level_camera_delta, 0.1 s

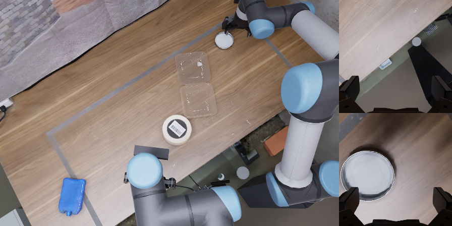R 292 1173 713, 0 100 0, 99 0 -12, 85. L -57 944 65, -1 100 -3, 99 1 -12, 85. Camera 1252, 0 96 29, 100 0 0

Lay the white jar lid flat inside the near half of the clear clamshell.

R500504500500500500484 L500500500
